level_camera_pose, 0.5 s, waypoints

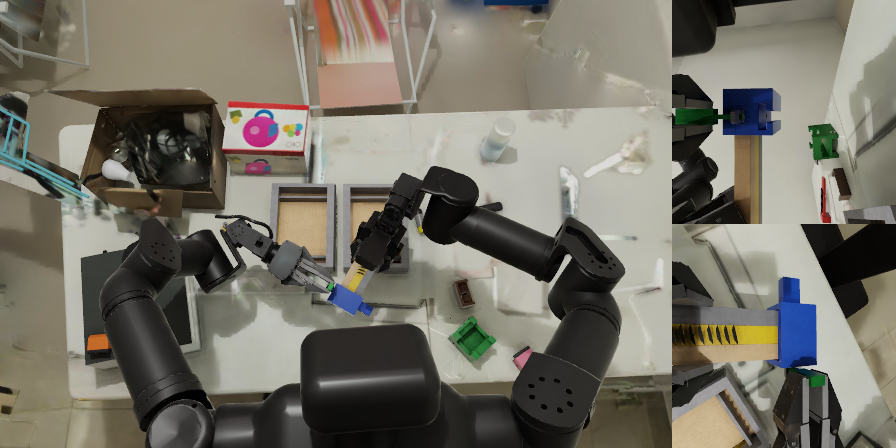R 54 1121 311, -27 92 -30, -86 -8 50, 50. L -37 1102 251, 86 8 -50, 51 -12 85, 14. Camera 1308, -1 94 33, 100 1 0
R513780328473592470414492550050 L491775313586508450551488585014

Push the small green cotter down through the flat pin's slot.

R513780328473592470414491550009 L491778313586508450551488585009
